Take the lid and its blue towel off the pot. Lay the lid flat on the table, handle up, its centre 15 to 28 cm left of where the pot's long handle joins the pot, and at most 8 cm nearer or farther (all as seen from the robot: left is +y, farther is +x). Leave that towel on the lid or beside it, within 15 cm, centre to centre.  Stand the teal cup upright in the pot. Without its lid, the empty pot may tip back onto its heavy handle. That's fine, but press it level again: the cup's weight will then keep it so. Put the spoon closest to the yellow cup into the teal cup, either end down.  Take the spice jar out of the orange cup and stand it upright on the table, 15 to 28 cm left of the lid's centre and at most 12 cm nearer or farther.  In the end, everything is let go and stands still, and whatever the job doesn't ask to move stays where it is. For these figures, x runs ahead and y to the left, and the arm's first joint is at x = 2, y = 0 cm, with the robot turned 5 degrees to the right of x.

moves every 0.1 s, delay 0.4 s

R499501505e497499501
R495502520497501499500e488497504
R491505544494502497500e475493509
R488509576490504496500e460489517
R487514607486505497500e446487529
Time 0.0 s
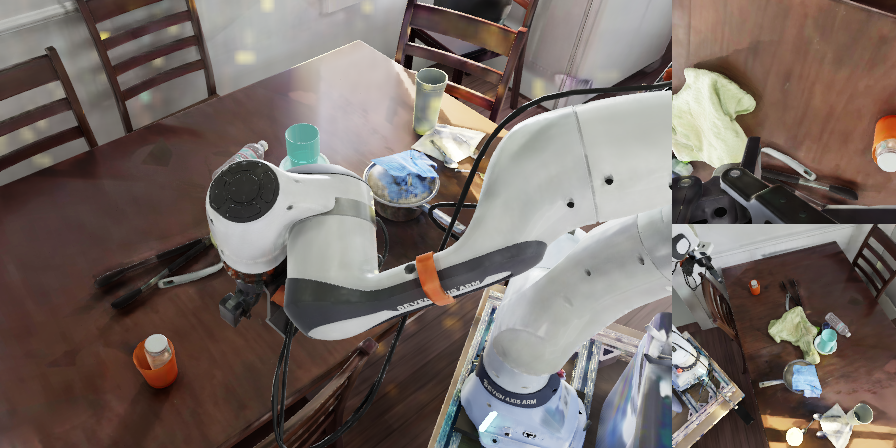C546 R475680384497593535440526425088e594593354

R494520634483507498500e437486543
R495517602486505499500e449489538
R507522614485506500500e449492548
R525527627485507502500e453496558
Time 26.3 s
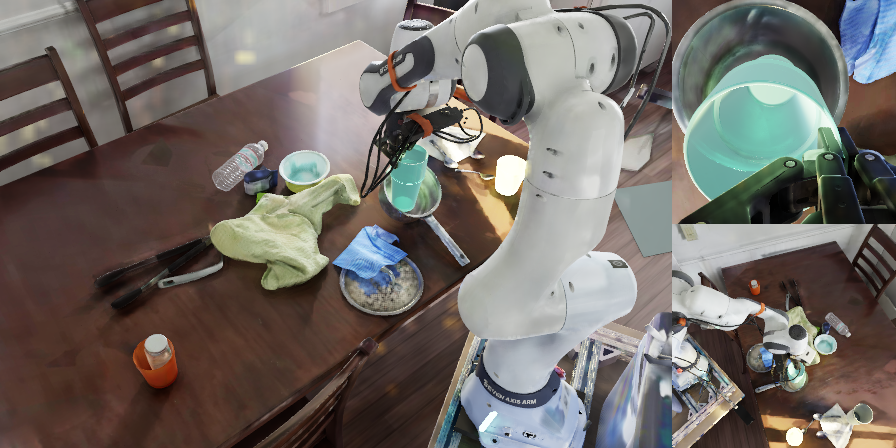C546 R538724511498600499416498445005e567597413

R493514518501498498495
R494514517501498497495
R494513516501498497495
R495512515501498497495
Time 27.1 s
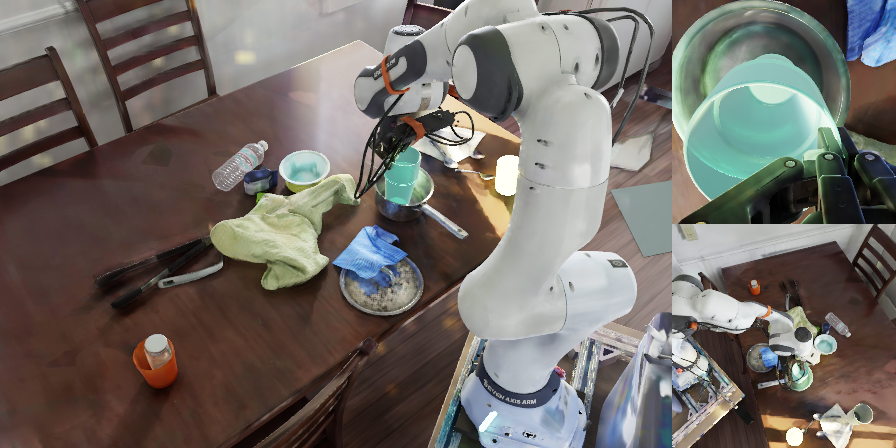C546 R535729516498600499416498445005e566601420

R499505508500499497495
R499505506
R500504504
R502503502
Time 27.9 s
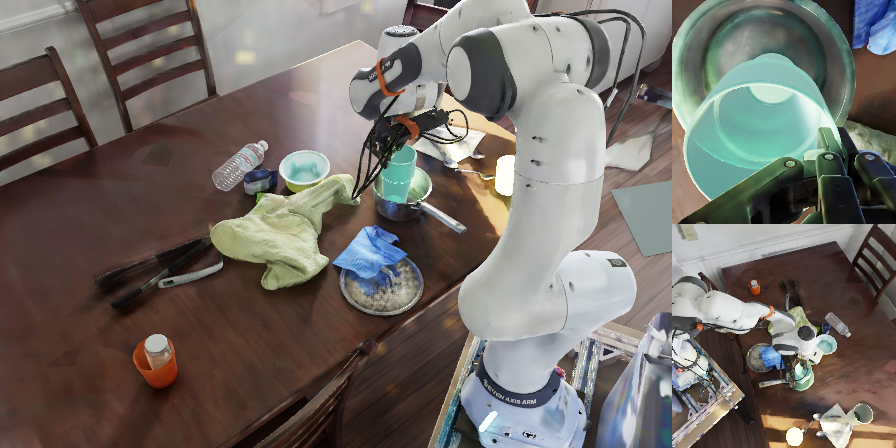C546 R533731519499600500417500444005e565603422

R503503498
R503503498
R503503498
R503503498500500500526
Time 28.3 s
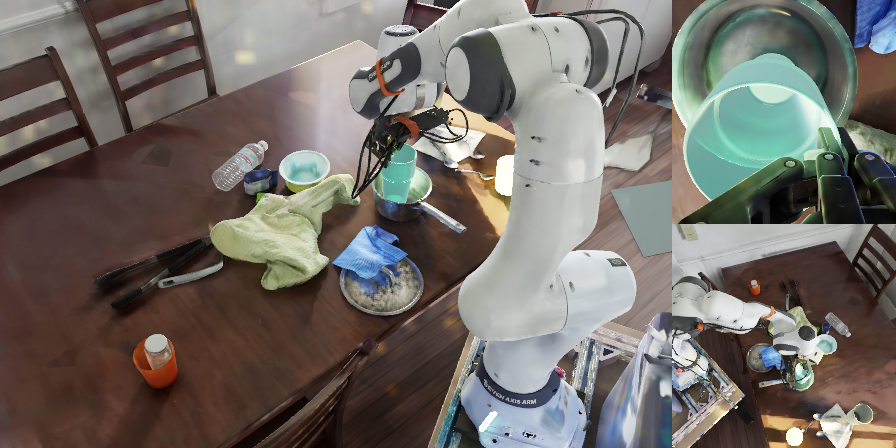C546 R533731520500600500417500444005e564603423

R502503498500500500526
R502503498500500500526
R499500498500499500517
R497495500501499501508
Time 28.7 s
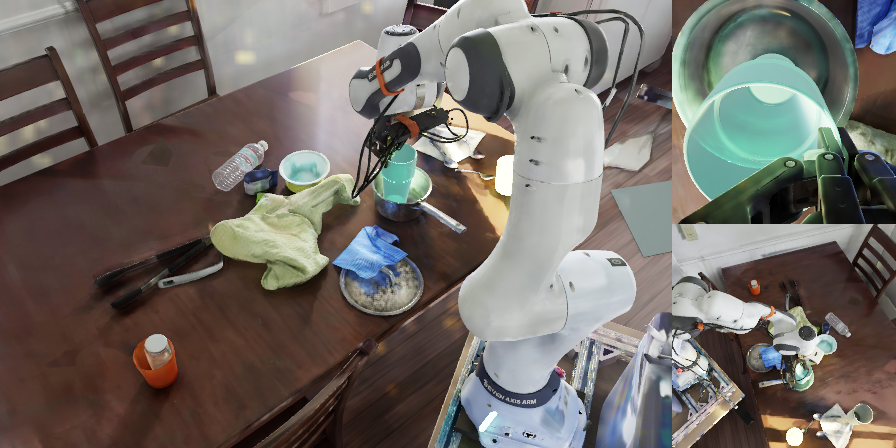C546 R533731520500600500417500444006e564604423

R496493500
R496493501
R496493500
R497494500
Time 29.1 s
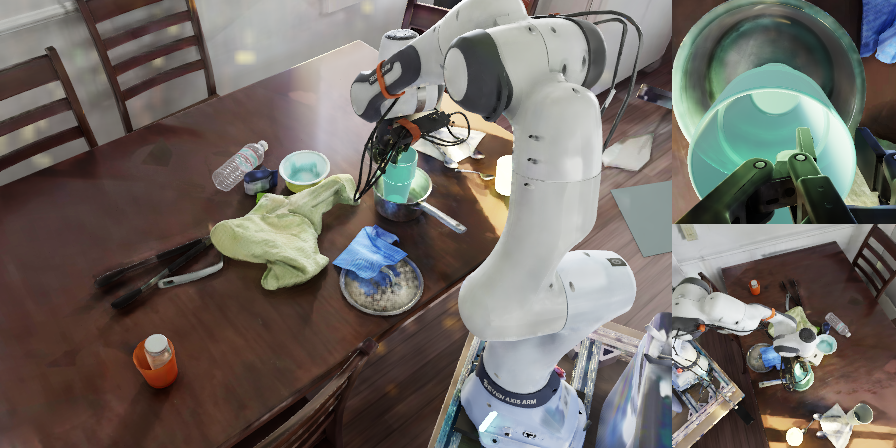C546 R535733519501600499417500445032e564604424

R498496499
hold
R501501498
R501485498
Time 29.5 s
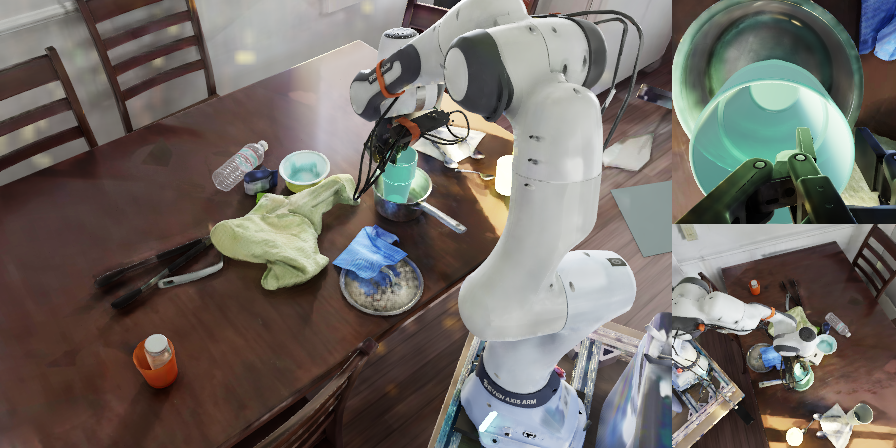C546 R534732520501600499417500444032e564604423

R501469498
R507452501
R514441502
R535454514
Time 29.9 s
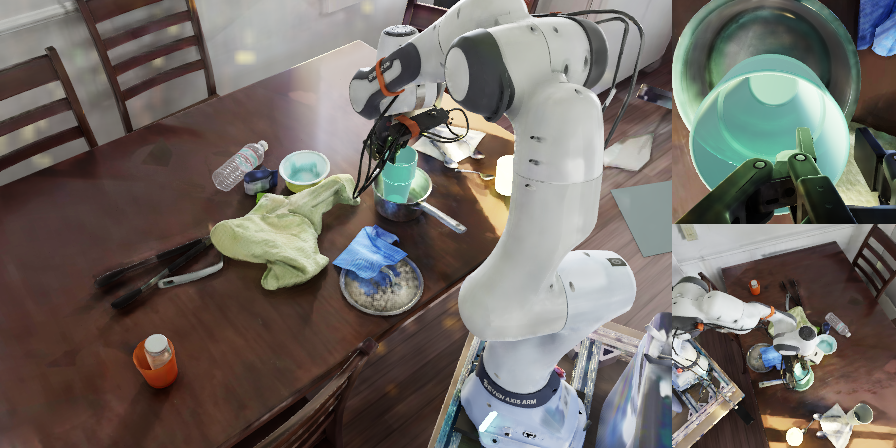C546 R533731520500600500417500444032e564603422

R554472524
R569492533
R576505538497501501500
R574516541496497500500
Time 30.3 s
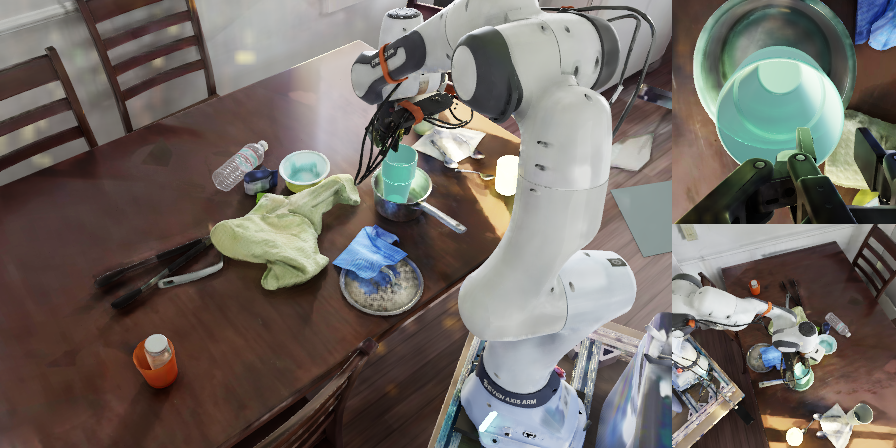C546 R535719521501600502418502443032e566600418

R569525544496494500500
R562538544495488499500
R557548543494484498500
R551561540494479497500
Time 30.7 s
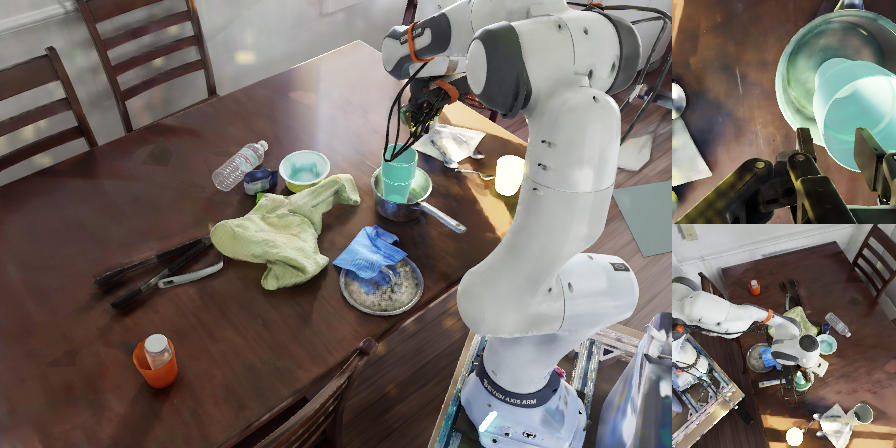C546 R556713529501600503418502443032e571600419

R548569539493475495500
R546574537493473494500
R545576538494471493500
R541570536495473494500
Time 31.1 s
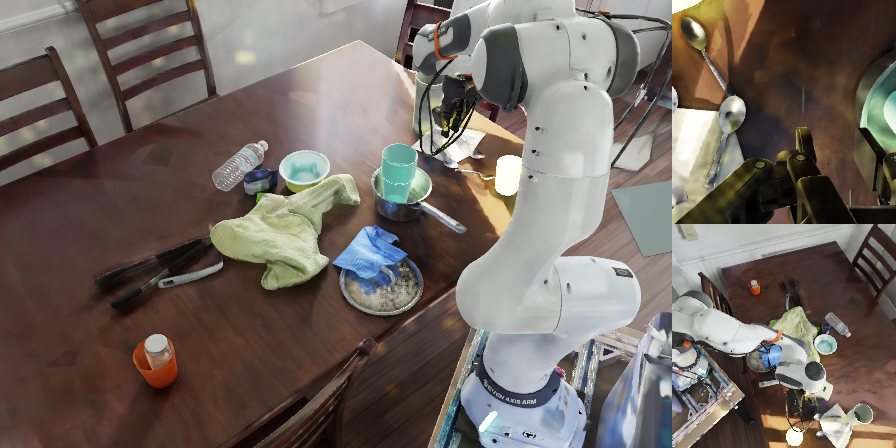C546 R575722539502600500425502434032e576607429

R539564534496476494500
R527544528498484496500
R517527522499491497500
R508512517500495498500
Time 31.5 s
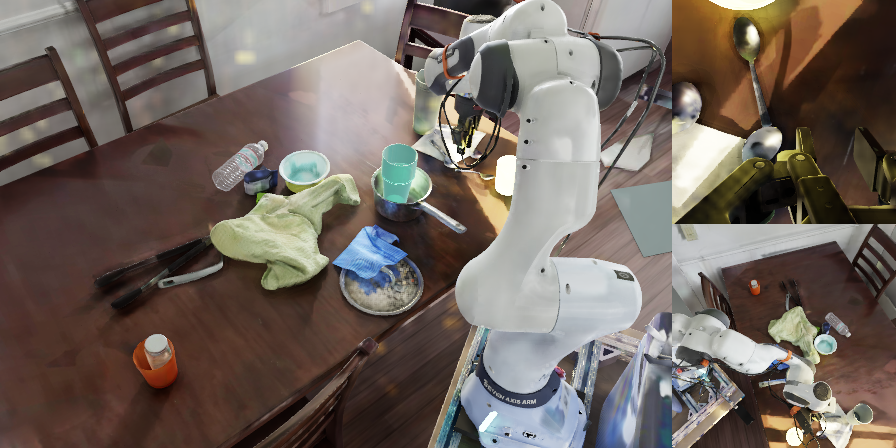C546 R588741546508600495445500416032e580621442

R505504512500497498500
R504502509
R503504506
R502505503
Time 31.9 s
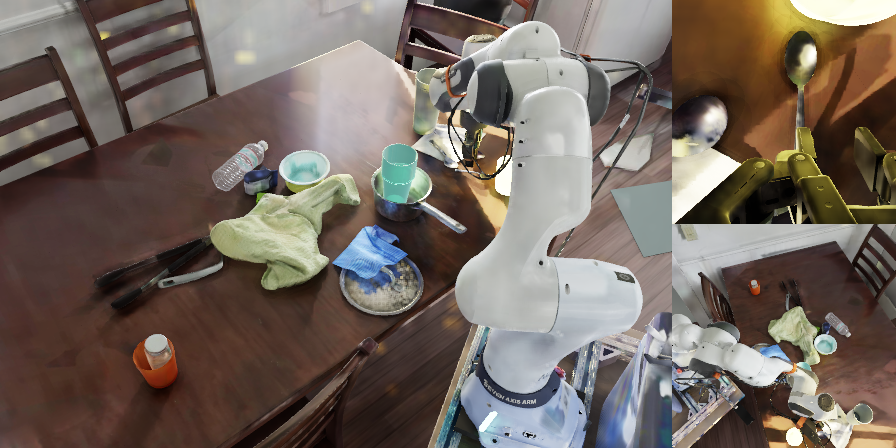C546 R595753551511599494459499409032e582633449

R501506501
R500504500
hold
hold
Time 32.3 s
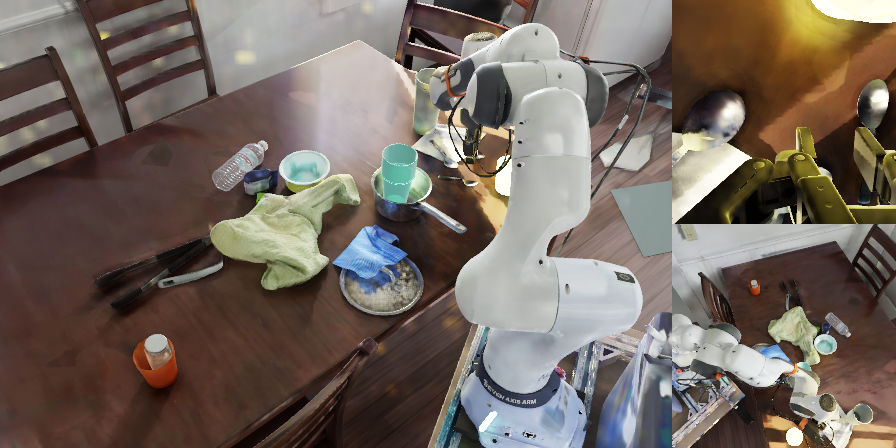C546 R596753554512599495461500408032e582634450

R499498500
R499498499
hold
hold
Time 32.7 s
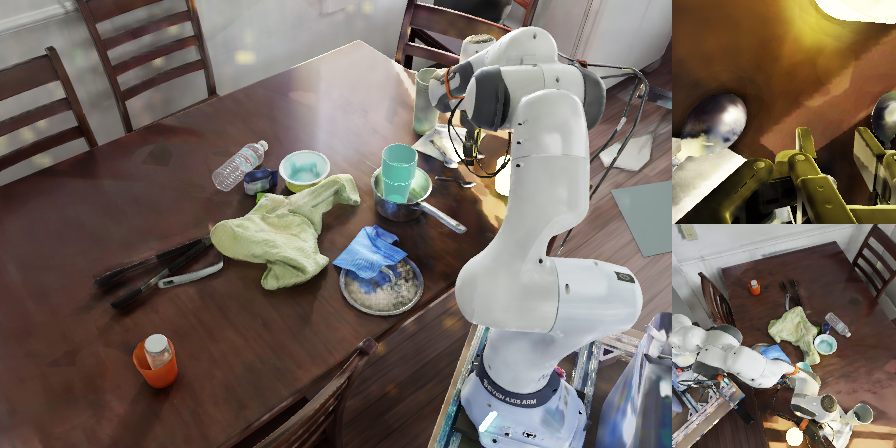C546 R596755554513599494462500408032e582636451

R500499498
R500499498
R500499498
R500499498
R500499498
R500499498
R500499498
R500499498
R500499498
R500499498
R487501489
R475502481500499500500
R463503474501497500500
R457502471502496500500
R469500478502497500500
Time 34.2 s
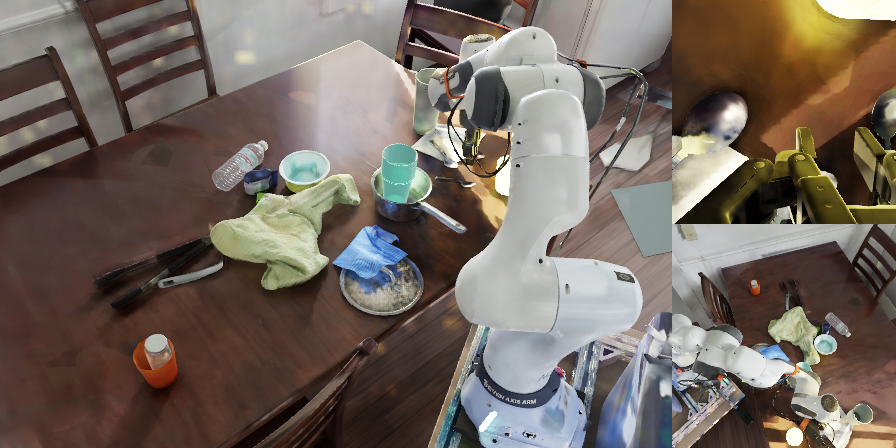C546 R596755554513599494461499408032e582636450

R483498485
R496497494
R503498500
R504499502
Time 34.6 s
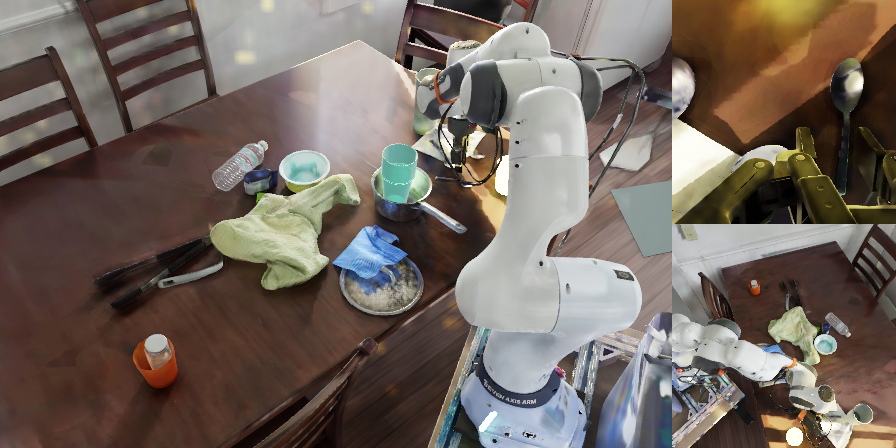C546 R586757547513599493463498407032e579632449

R504500504
R504501503
R502500502
hold
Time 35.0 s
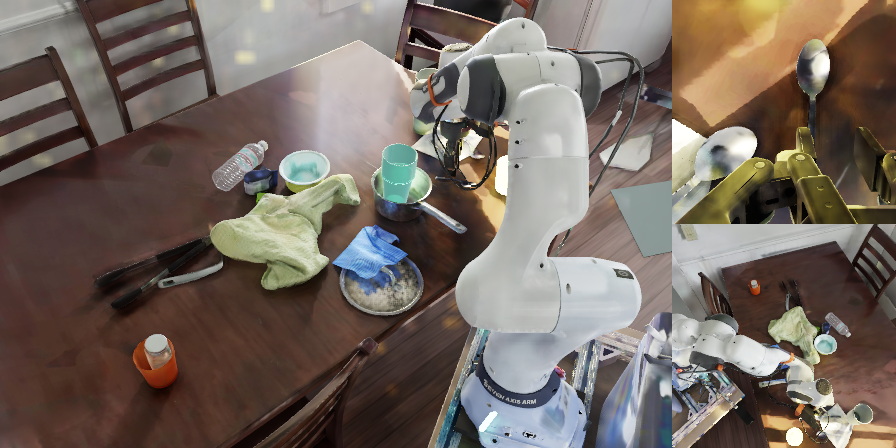C546 R582756544513599493464498407032e577629447

hold
hold
hold
hold
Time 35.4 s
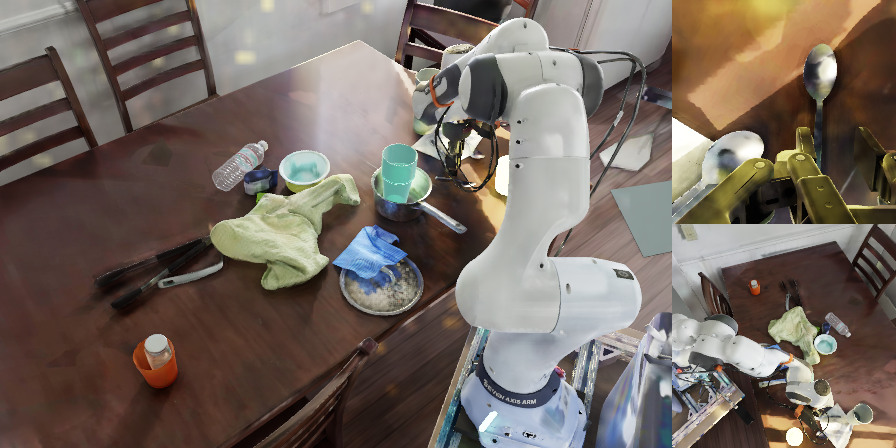C546 R584756544513599495464500407032e578628447

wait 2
R499504500
R499507501
R499509501
R500512502
R500514503500501500500
R500516504
R500515505
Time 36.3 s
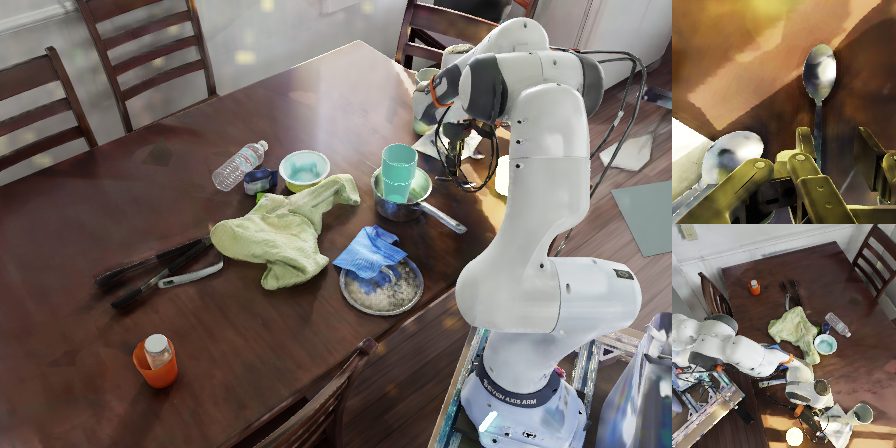C546 R584756544513599495464500407032e578628447

R500516506
R500516507
R500516507
R501517508
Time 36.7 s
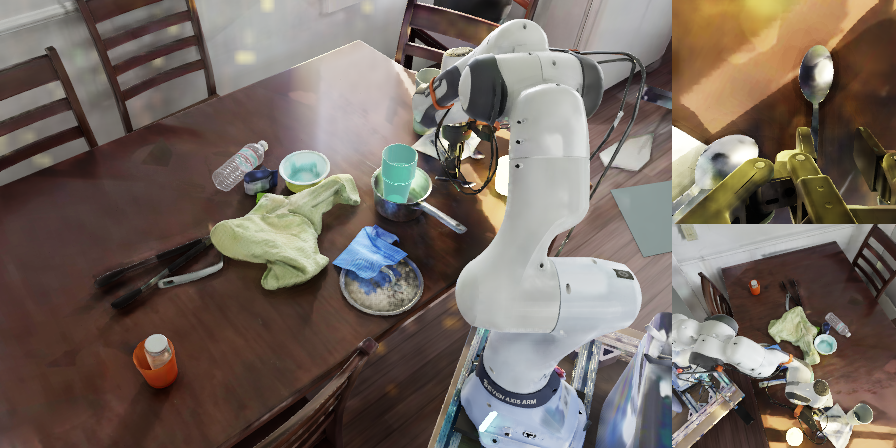C546 R584758544513599494464499407032e578629447

R501517508
R501517509
R501516509
R501516510
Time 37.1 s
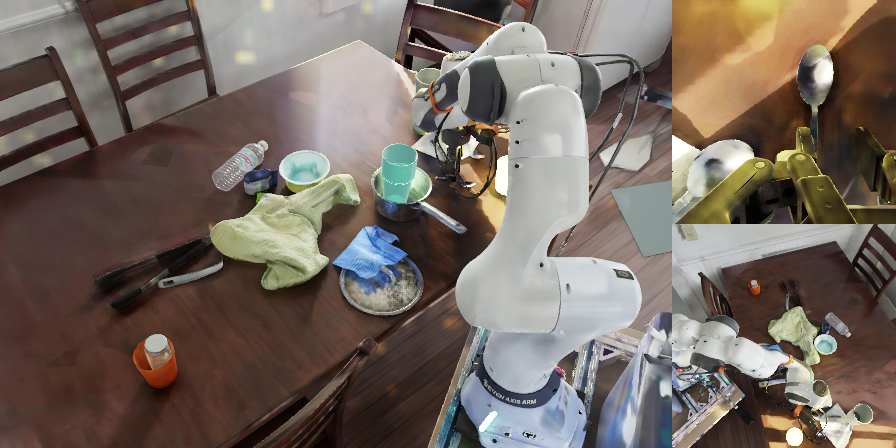C546 R583761543513599494464499407032e578630448

R502516510
R502516510
R502517510
R502517511
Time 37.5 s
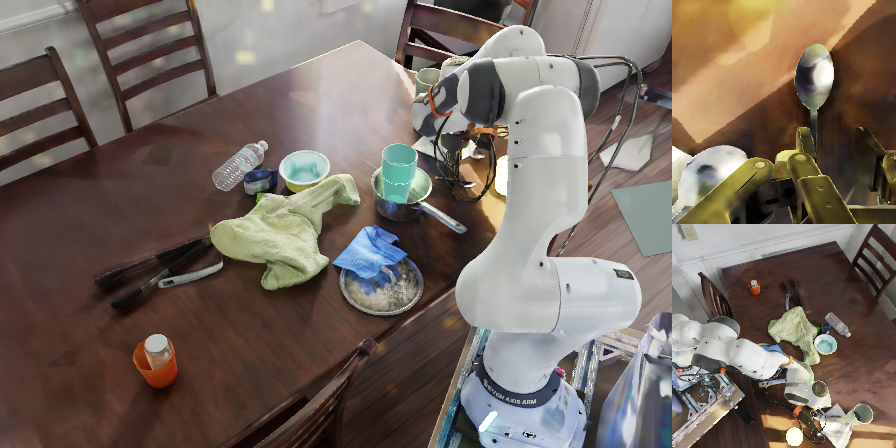C546 R583763543512599494464499407032e578631448

R502518511
R502516511
R500500500500500500500
hold
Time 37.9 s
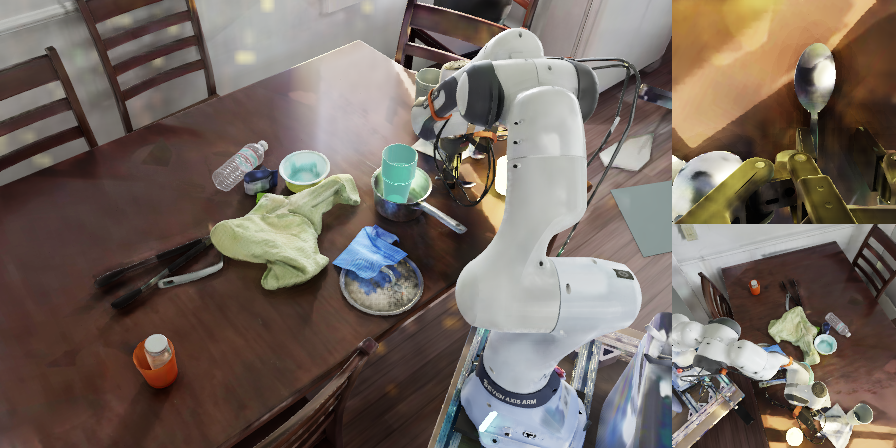C546 R583766542512599494464499407032e578633449

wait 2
R498498502
R497495504
R495496506
R494497508
R495499508
R495501509500500499500
R495502511
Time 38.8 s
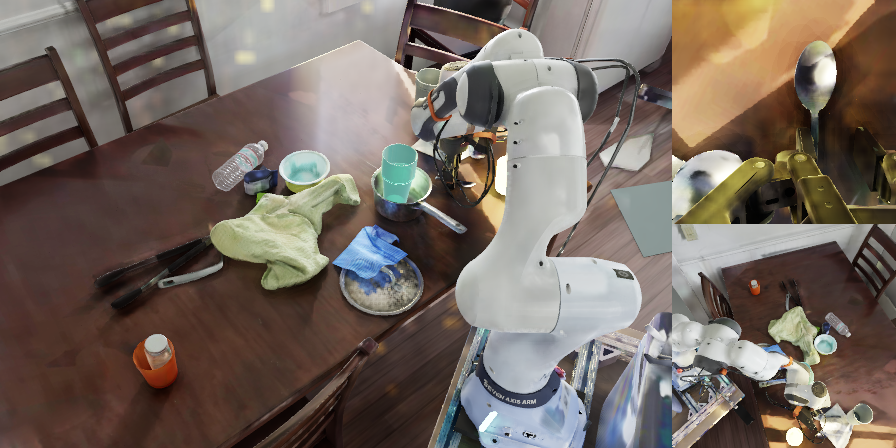C546 R583766543512599494464499407032e578633449

R496503510
R498503509
R499505508
R501505506
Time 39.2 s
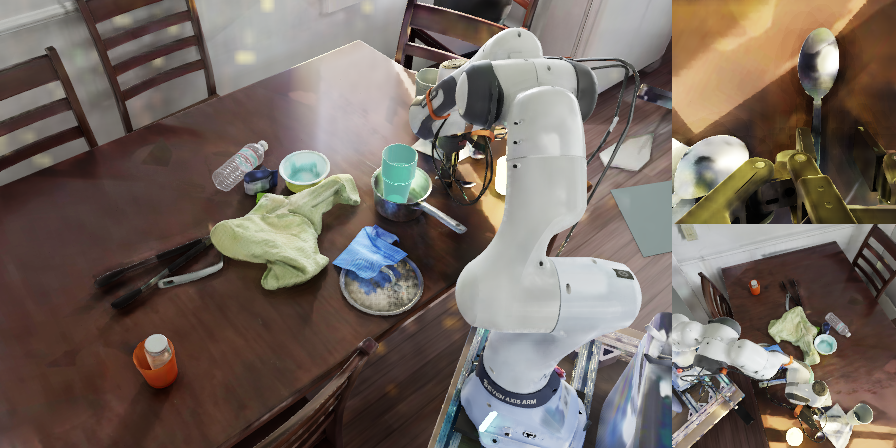C546 R581765544512599495465500406032e577632449

R501506506
R501506506
R501505506
R500504505
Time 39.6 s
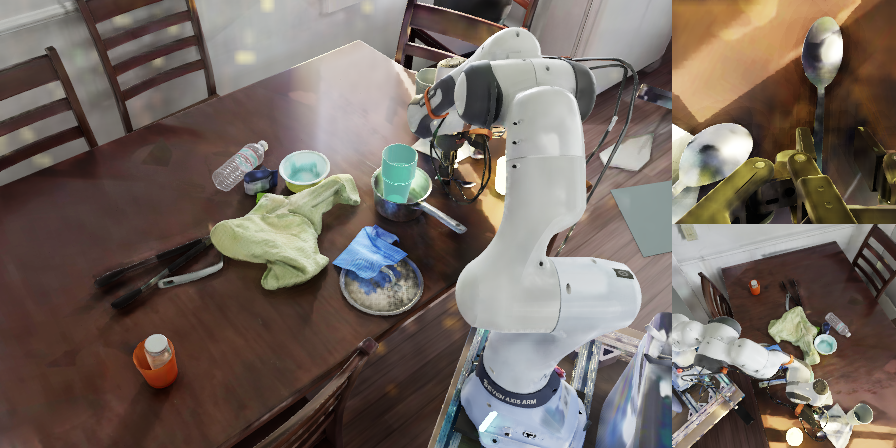C546 R580764545512599496465500406032e577633449

R500502504
R501500502
hold
R502498499
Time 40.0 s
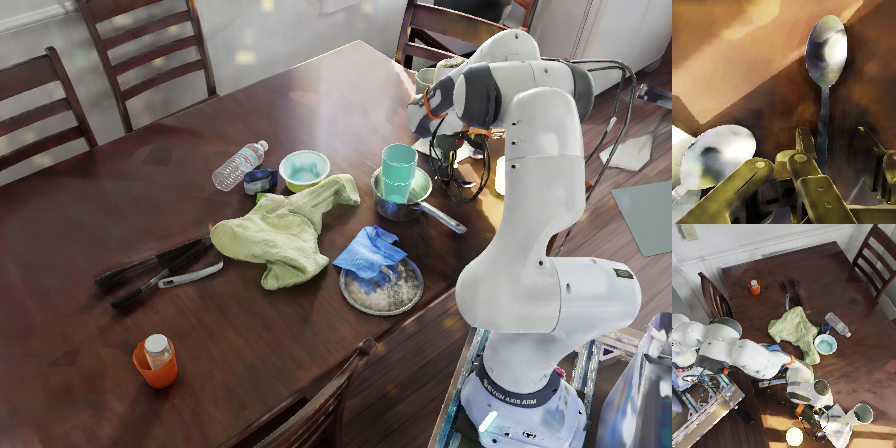C546 R580765545512599495464500407032e577634450

R501498499
R500499498
R500499498
R500499498
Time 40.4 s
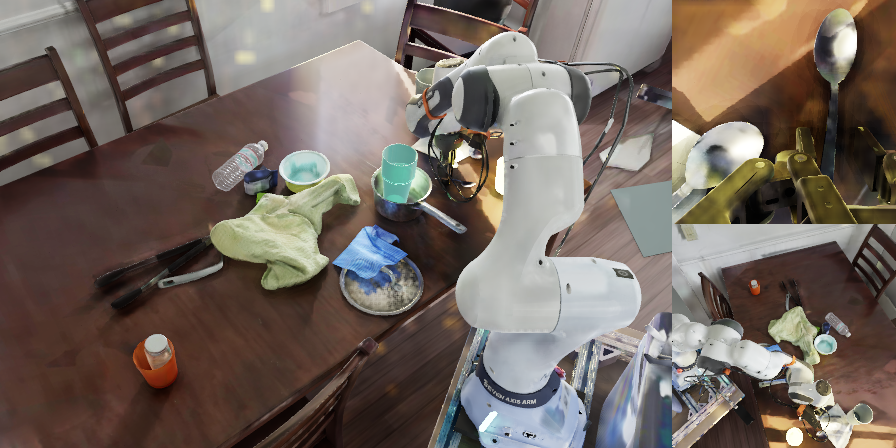C546 R580766547513599495464500407032e577636450

R500499498
R500499498
R500499498
R500499498
R500499498
R500499498
R500499498
R500499498
R500499498
R500499498
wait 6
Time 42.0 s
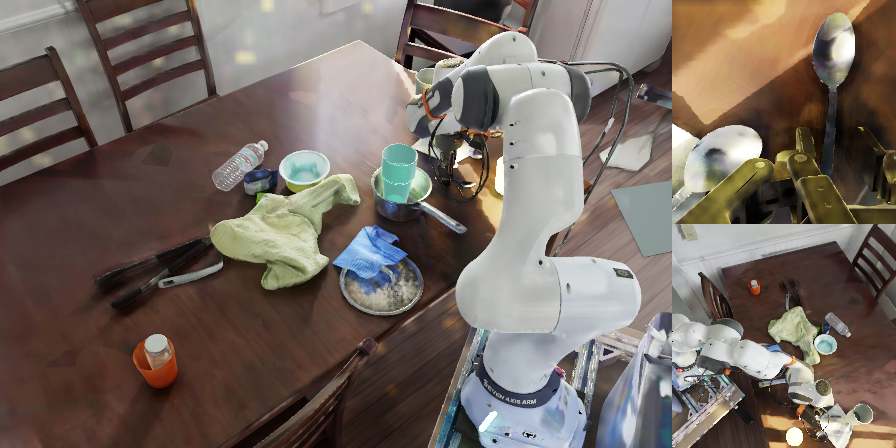C546 R580766546513599494464499407032e577635450

hold
R500501501500499500468
R500500501500499500468
R500500501500499500470
R500500502500499500479
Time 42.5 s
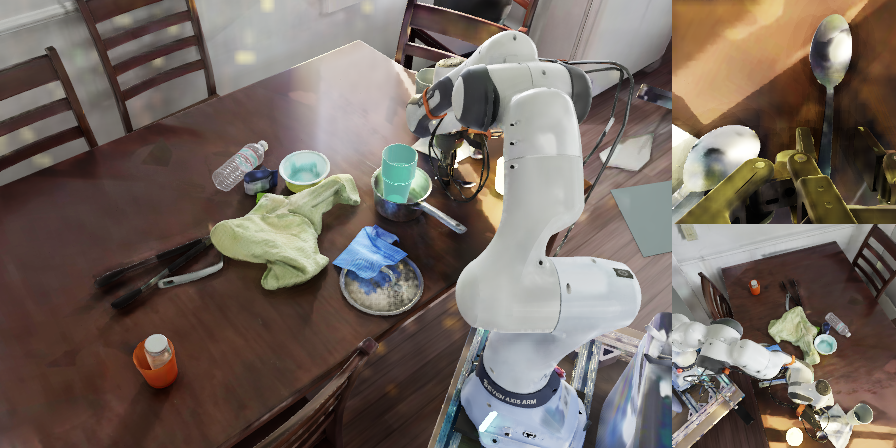C546 R580766546513599494464499407032e577635450

R500500502500499500489
R500500501500499500493
R500500502500500500493
R500500502500500500493
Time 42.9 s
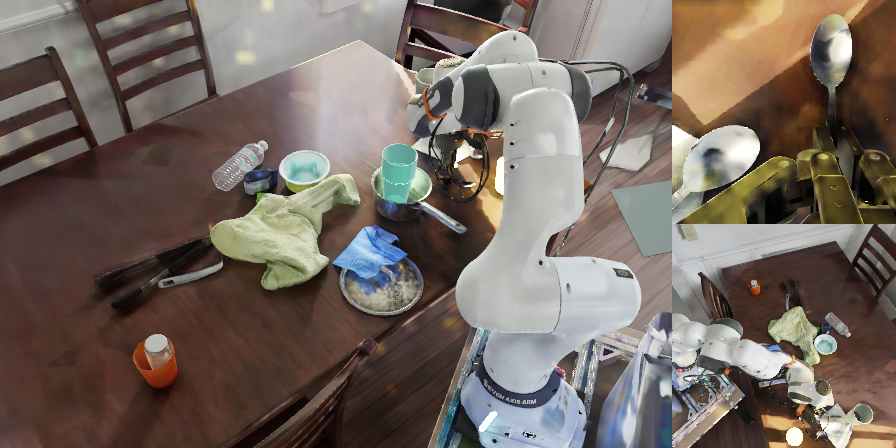C546 R580766546513599494464499407009e577635450

R500500502
R500500501
R500500502
R500500502
R500500502
R500501501
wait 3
R500489500
R500476500
R510471491500504500493
R519468480500509500493
R531477466499515500493
R537487454499519501493
R532498454499518502493
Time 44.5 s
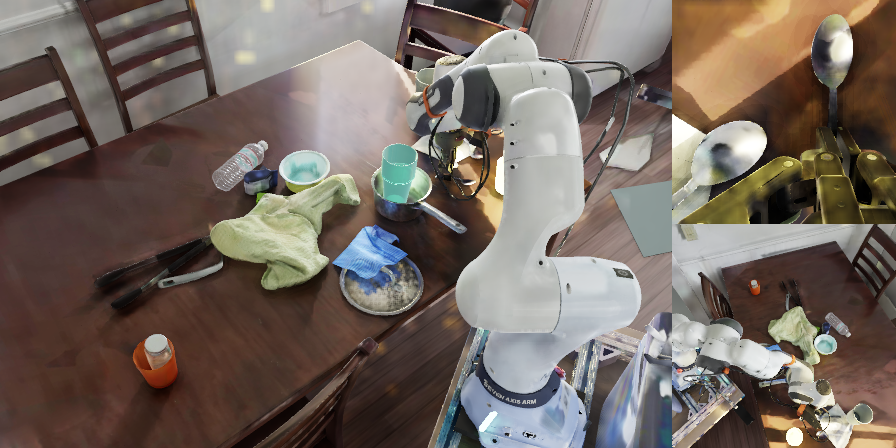C546 R581763547513599495464500407007e577634450

R524506460500516502493
R512511472501512503493
R503515481501508502493
R497516488502506502493
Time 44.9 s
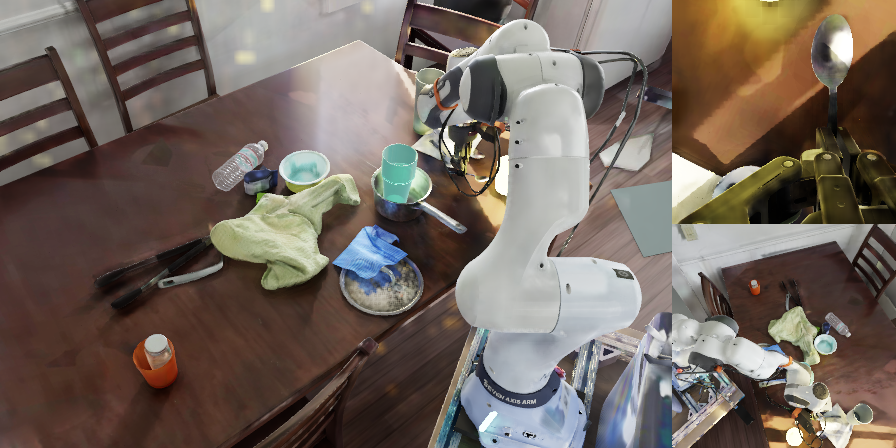C546 R590758542515599493455501411007e579628447

R495518493502504502493
R496515496502504502493
R496511497502504502493
R496507498502504502524
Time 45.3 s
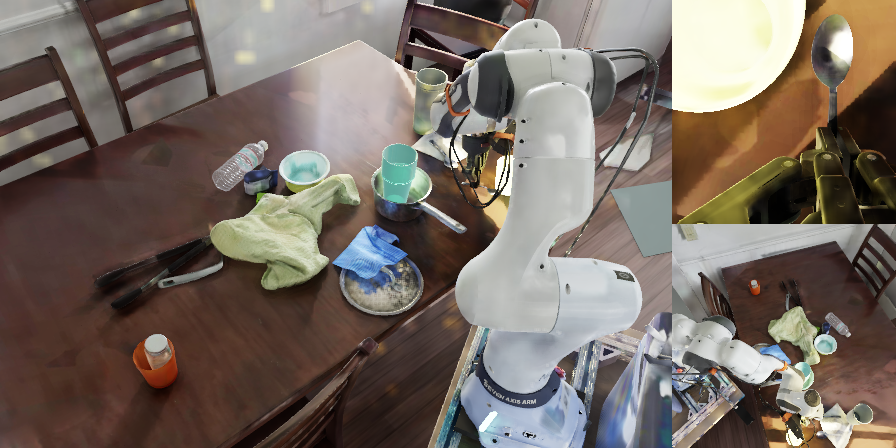C546 R596761535514599491447499415007e581626445

R497504499502503502524
R497503499502503502524
R497503499502503502515
R497503498501503501506
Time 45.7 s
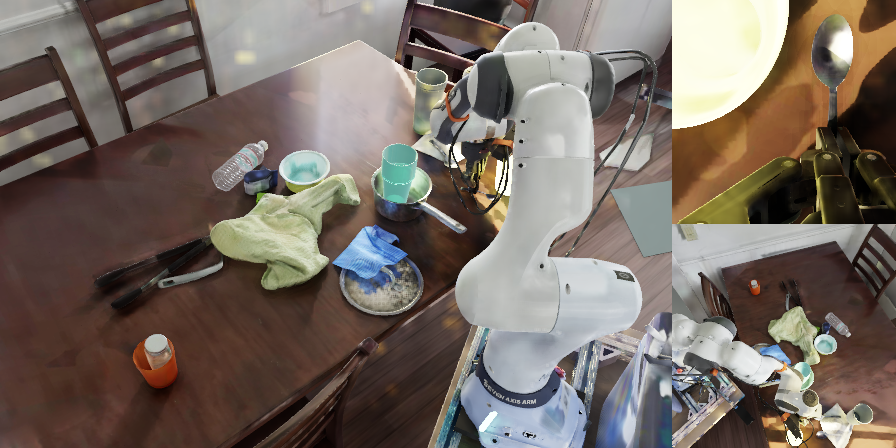C546 R596764533513599491447499415007e581627446

R498502498
R499501498
hold
hold
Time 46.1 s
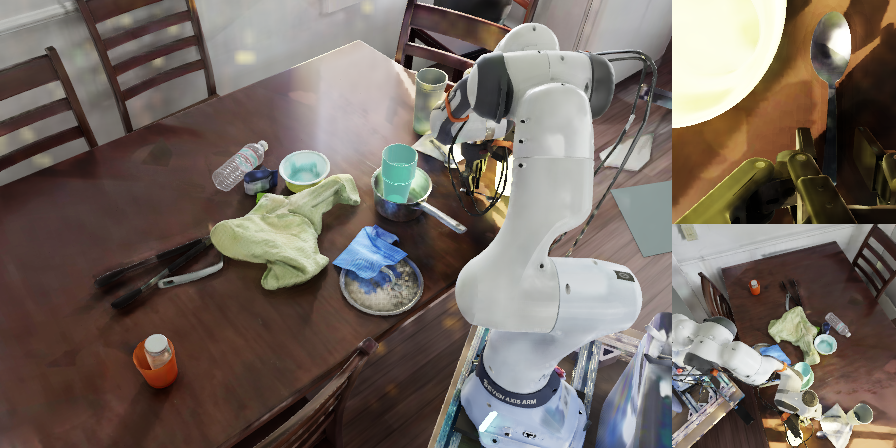C546 R595765534512599492445500416032e581627446

hold
hold
hold
R500487500499500498500
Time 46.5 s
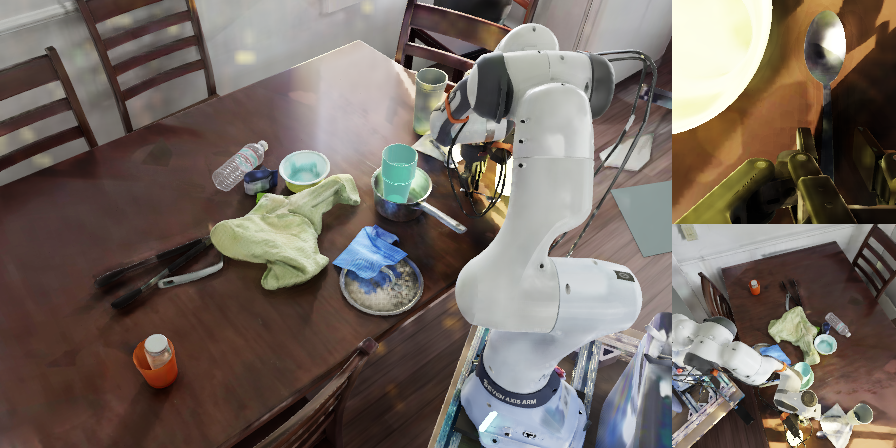C546 R595765533512599492444500417031e581627446

R499476501497500496500
R497474502492500488500
R496475502486499480500
R494482505481499473500
R493490509479499469500
R496499514480499468500
R500506517481499468500
R504509518483499471500
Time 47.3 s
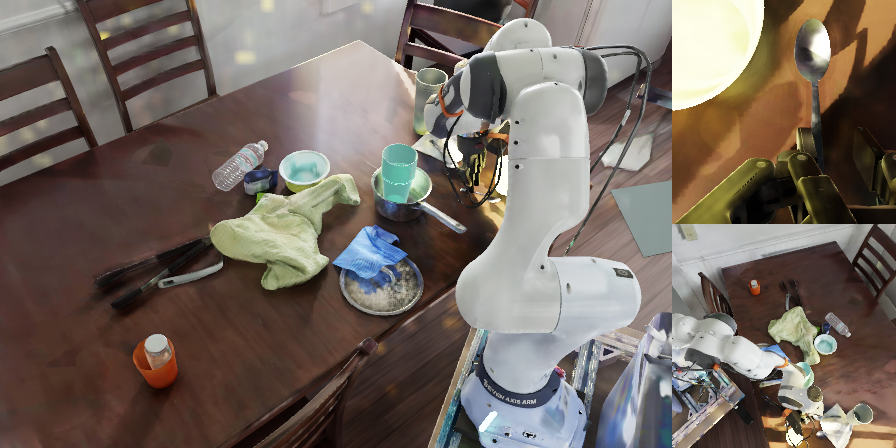C546 R594759532520597484443499418031e576627446

R506509519485499473500
R507506518491499481500
R507504516495499487500
R508500512498499492500
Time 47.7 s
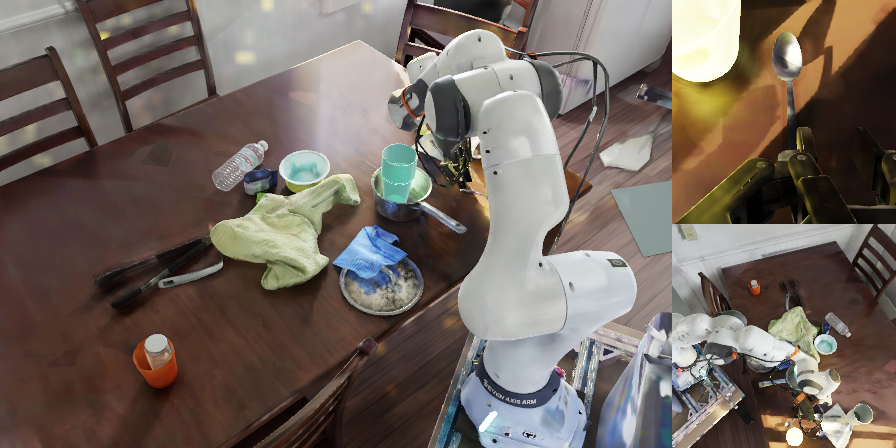C546 R589756531542585468444497417031e565637450

R508495509499500494500
R507493507499500495500
R506493505499500496500
R504496505499499497500
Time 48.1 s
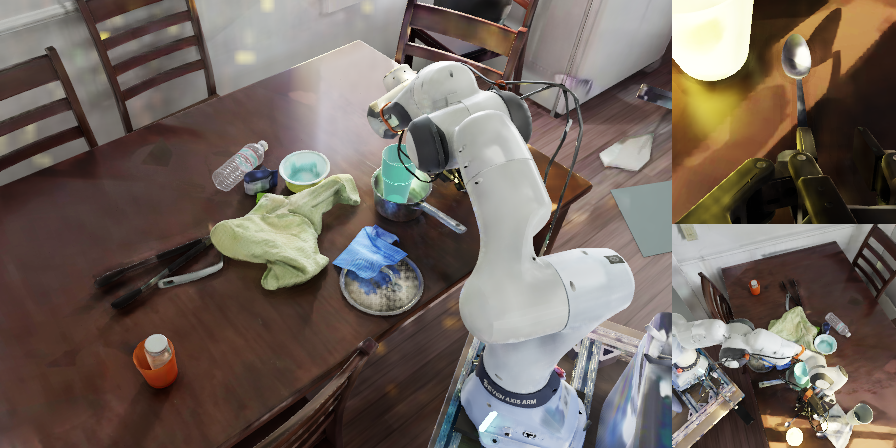C546 R589760534557571459444498417031e560657455

R503498505
R501498504
R501498503
R500498501
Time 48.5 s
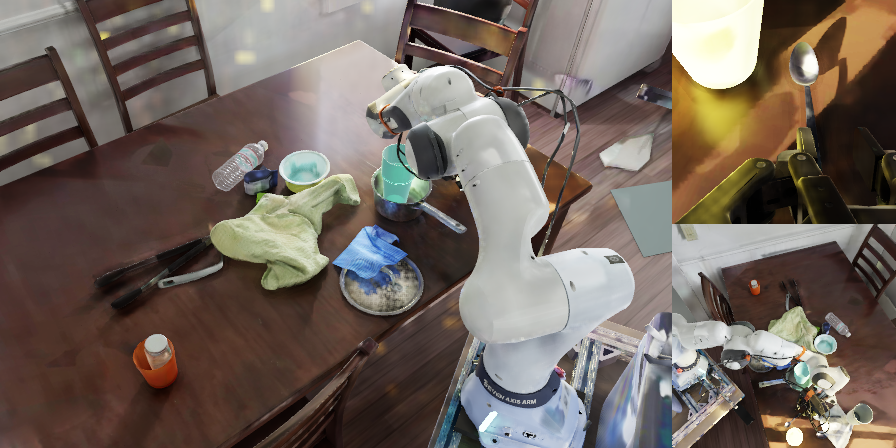C546 R590759535560568458444499417031e560661455

hold
hold
hold
hold
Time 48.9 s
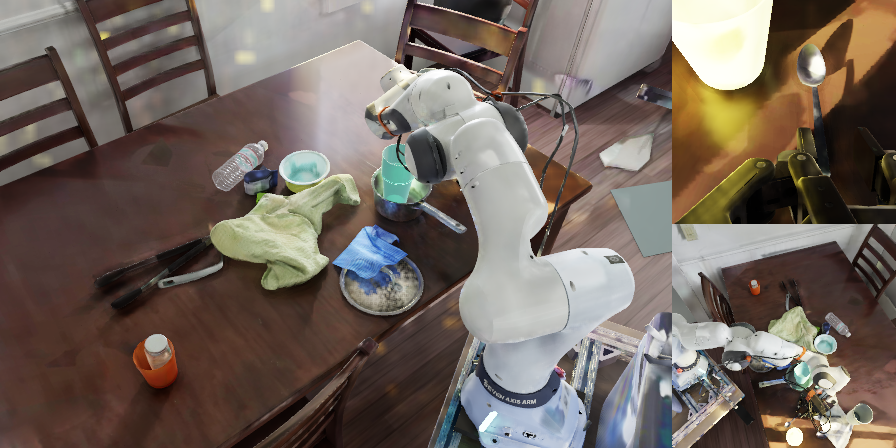C546 R591758536561568459444500417031e560664456

hold
hold
hold
hold
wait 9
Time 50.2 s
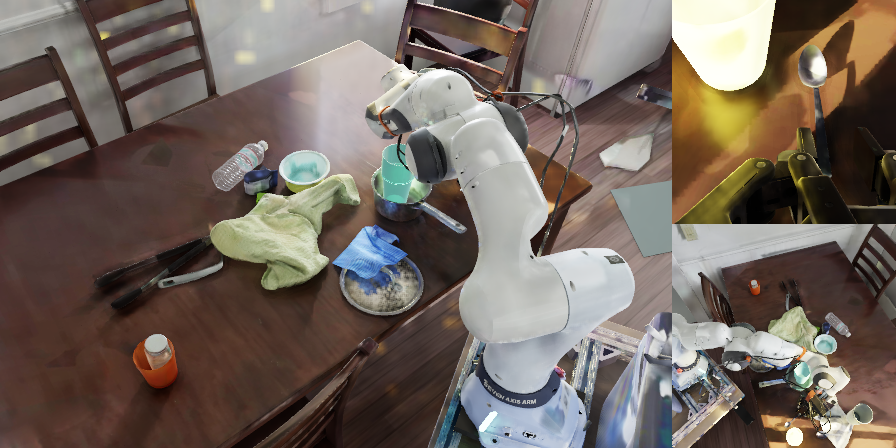C546 R591758536561568459444499417031e560664456

hold
R500502501
R500502502
R500505502
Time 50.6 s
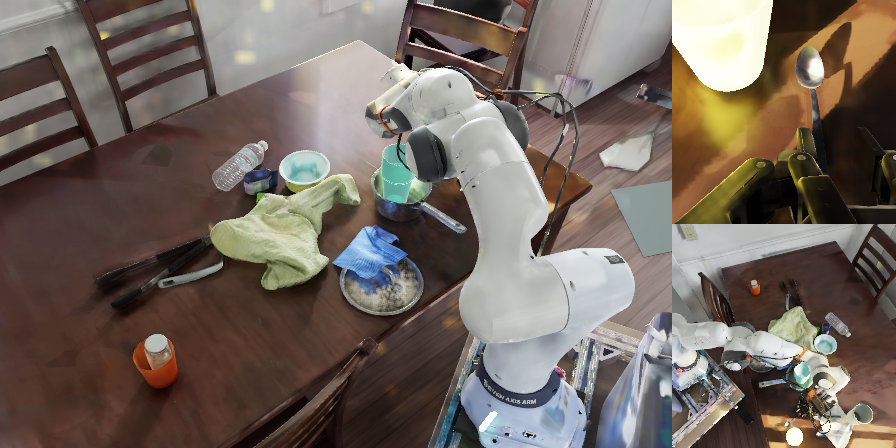C546 R591758536561568458444499417031e560663456

R500508502
R500510502
R500513502
R500515503
R500517504
R500515504
R500515506
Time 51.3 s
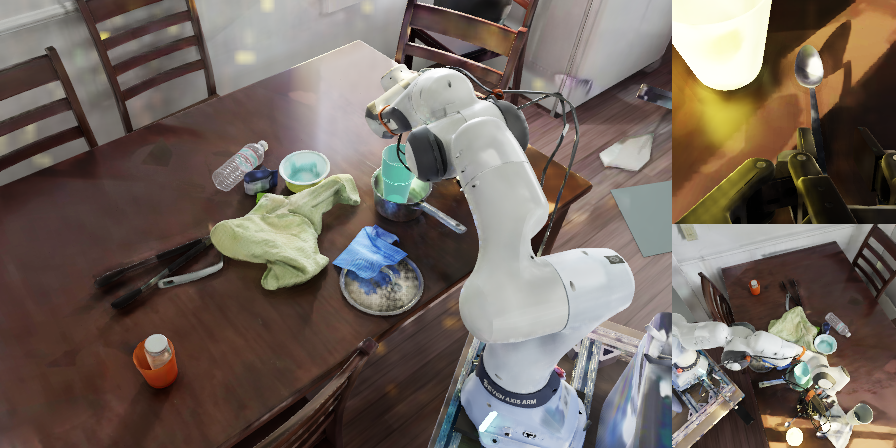C546 R591758535561568458444499417031e560663456

R500515507
R500515507
R500517507
R500517507
